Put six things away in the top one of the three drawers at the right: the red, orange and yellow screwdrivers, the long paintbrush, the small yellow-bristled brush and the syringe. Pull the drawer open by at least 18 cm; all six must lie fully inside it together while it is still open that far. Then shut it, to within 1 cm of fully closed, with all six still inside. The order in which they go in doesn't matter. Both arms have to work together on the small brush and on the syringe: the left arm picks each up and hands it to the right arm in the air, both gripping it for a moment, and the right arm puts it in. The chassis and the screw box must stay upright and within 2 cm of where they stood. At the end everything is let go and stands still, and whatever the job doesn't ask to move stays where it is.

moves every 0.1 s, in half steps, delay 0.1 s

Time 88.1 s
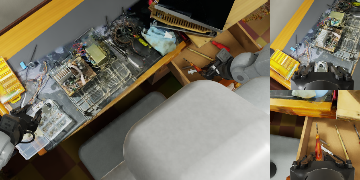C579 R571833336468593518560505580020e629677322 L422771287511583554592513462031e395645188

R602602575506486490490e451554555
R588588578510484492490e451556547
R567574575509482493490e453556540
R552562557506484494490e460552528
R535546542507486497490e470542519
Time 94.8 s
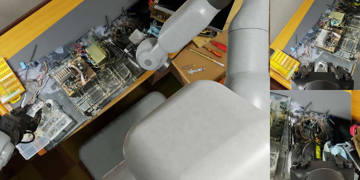C579 R506807357490590542561472574031e563671357 L422771287511583554592513462031e395645188

R497498501e481496500
hold
hold
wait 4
R499510506500500500494
R497520512500500500494
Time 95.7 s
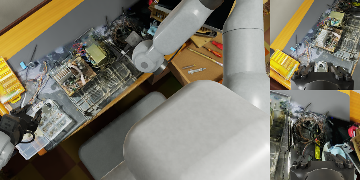C579 R506807357491590543560470574031e559671357 L422771287511583554592513462031e395645188

R499528513498500499495
R500528512
R500522507
R499522506
R498526508
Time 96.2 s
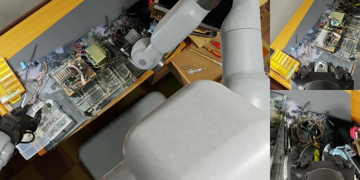C579 R505813361491590543561471574026e557673357 L422771287511583554592513462031e395645188

R500518504
R501510498500498500475
R500504496500498500475
R500504496500498500482
R500502496500500500482
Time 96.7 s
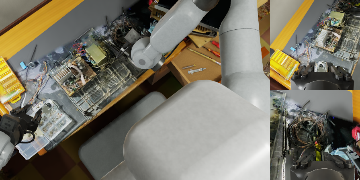C579 R505815362491589544560470574019e557675357 L422771287511583554592513462031e395645188

R502502497498500499482
R508500486
R514496476
R518492474
R516490477
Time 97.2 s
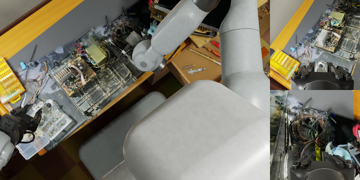C579 R507815358491590543560471574019e557675357 L422771287511583554592513462031e395645188

R514488480
R515488479
R517488480
R514488480
R509492489
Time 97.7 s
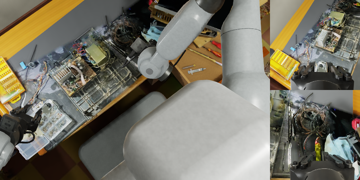C579 R511812352491590543560471574019e560674357 L422771287511583554592513462031e395645188

R506484494498498503490
R506476494496498507490
R509470493493500508490
R509470493493498508490
R508470495494498506490
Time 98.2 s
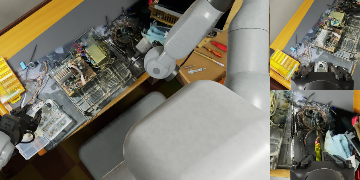C579 R512807349486591538559477577019e567670356 L422771287511583554592513462031e395645188

R509470493494500506490
R504468493493500508490
R507470492493498508490
R505478499
R503490502
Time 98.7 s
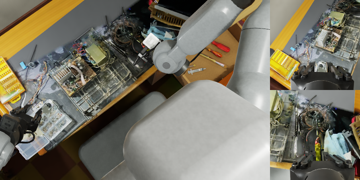C579 R514802346482593532559484579019e577665354 L422771287511583554592513462032e395645188

R498496503
R498498503
R498498503
R499498502
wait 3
R501502498e508504498
R504510489497498505490e531514495
R512522477491498511490e561528488
R528532465487500513490e590540474
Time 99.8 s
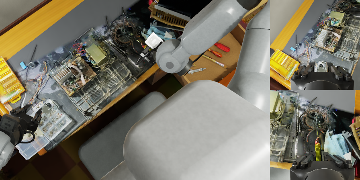C579 R513802345476592530558489581019e586667351 L422771287511583554592513462032e395645188

R543536458485500514490e612548460
R555538451485500514490e628548441
R569534450487502513490e635544422
R586532446488504512490e636534404
R598528445491504507490e628520390
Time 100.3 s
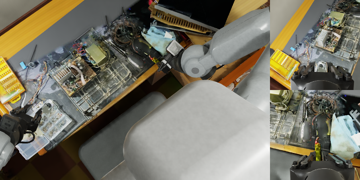C579 R525810334463591520555504584019e613676337 L422771287511583554592513462032e395645188

R606524444493504503490e616506380
R608518443494504499490e598492379
R606514447496504495490e581482383
R590508454e560478399
R575506461498502496490e540478421
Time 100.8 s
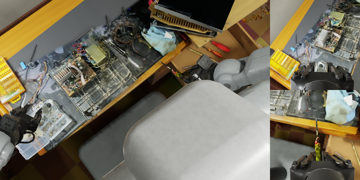C579 R548814321462591517554507584019e635676313 L422771287511583554592513462032e395645188

R549502476e523484451
R521500492e511494478
R505500499
hold
hold
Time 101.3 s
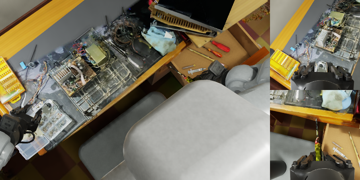C579 R554814318463592516555507584019e638674307 L422771287511583554592513462032e395645188

hold
R513512505499500497490e495500513
R541540525501498491490e479500543
R575576550505496484490e459506580
R594602572507492481490e435520608
R593618586510490480490e418540619
R568624589511486486490e405564613
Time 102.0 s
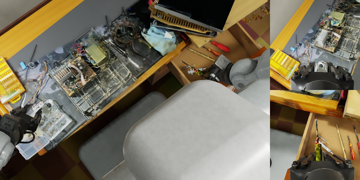C579 R570829331472594520554498584019e631677319 L422771287511583554592513462032e395645188

R537624575510486492490e401582595
R506610564509486496490e408586573
R485588540507488500490e426578546
R483558518504492500490e452554525
R490528501e478526510
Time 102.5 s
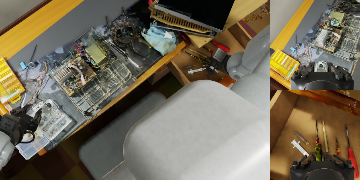C579 R575855349474593527545487588019e611693338 L422771287511583554592513462032e395645188

R497508498
hold
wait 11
R498502499500500500514
R498502499500500500513
R498502499500500500511
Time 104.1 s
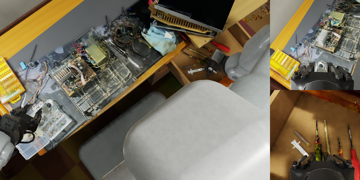C579 R575856348474593527545487588028e609695339 L422771287511583554592513462032e395645188

hold
hold
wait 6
R503492499499500502500e509490496
R513470494496496507500e533468484
R526442483491490511500e564438463
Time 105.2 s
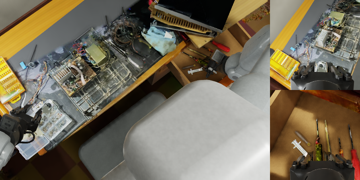C579 R574854347471592525543490590031e613692336 L422771287511583554592513462032e395645188

R543418470490490513500e585416439
R547406456491490515500e594410416
R543404440490490517500e592414401
R539412435491492515500e578424397
R523430442493496512500e561446406
